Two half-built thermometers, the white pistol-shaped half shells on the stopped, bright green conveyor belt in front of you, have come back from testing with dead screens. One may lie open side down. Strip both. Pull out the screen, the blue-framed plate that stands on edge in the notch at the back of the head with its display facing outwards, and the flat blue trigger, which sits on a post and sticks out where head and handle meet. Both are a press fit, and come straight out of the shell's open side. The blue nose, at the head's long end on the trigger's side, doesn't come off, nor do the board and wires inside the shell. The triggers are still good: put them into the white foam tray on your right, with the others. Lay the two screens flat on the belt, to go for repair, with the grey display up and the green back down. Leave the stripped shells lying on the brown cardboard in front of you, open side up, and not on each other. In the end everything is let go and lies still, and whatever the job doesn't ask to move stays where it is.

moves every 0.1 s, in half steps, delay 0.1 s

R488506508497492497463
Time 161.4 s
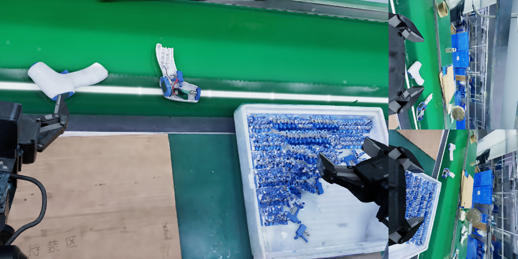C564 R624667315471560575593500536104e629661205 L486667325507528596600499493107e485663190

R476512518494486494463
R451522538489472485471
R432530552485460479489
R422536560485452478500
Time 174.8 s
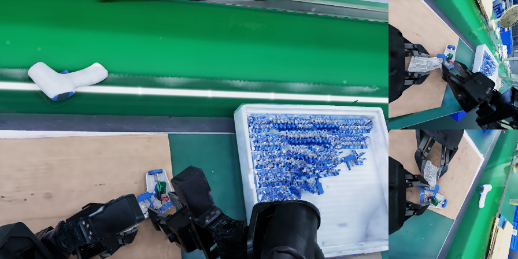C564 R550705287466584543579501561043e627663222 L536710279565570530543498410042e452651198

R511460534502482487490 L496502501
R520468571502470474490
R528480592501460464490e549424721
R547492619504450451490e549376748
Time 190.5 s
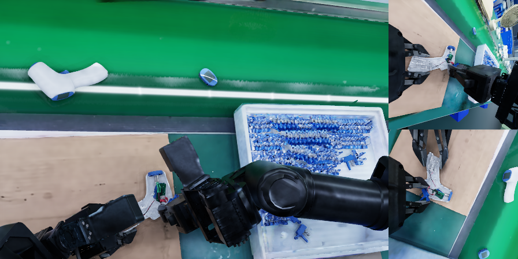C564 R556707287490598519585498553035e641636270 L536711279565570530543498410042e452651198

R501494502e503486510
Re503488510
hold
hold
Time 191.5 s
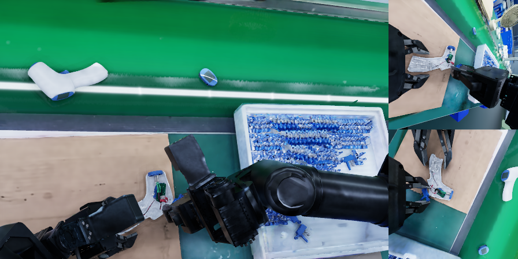C564 R560702286490598518585499553035e647632270 L536711279565570530543498410061e451651198

R591442503500498500490 L495488497
R607444502e592424467 L490474495
R619454505501500497490 L479452494501502502500
R623460504501498497490 L471436494499504504500
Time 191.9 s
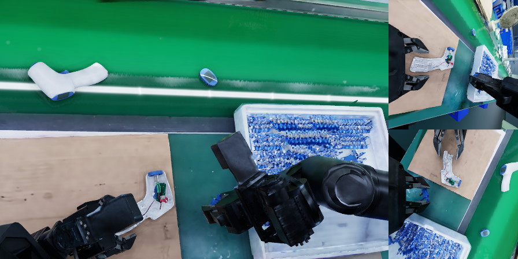C564 R580692285489598517583500555035e662619263 L533706278564571529543498410061e449650200

R624470502 L461442523501514516509
R626476503501500497490 L456454549503522529509
R630486500 L451466586506532540506
R630490502499500496490 L451478605505540549500
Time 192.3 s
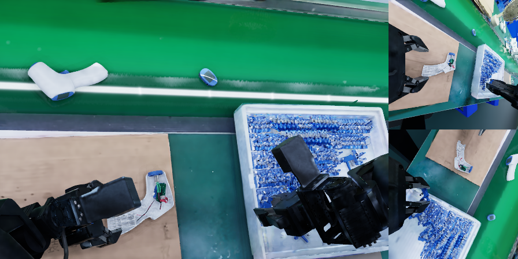C564 R604687285488598516582500557035e676604249 L524698285554582519528504404070e444644215

R629502498 L445488620504542555500
R628510500499500498490 L445490620506544555500
R622526494 L444492618504544555500
R617538491499502496490 L442496616503542558500
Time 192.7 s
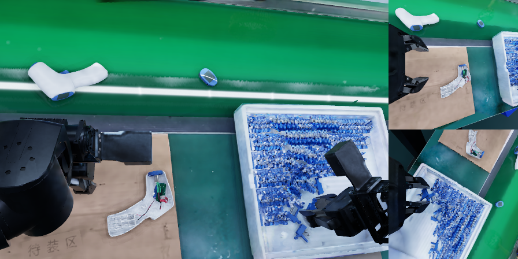C564 R628689285488598516581500559035e682592235 L513697307522597508494509401070e445634245

R586558488 L444500616505542557500
R562570489497502497490 L443502614503542556500
R532570488 L440506613501540556500
R517564493 L440506613503540556500
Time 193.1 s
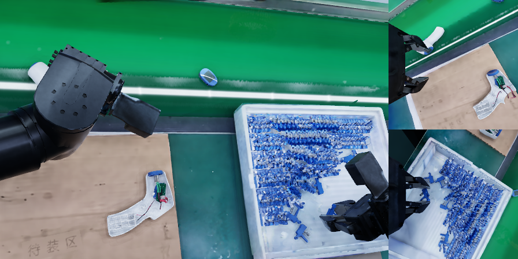C564 R642701285490598516581499558035e683590231 L501699329484598508461501408070e456623264

R505544494 L444508605501538552500
R500528494 L447510598501536550500
R499512498498500501516 L460508573501526537500
R499506498498500501516 L471506549501516525500
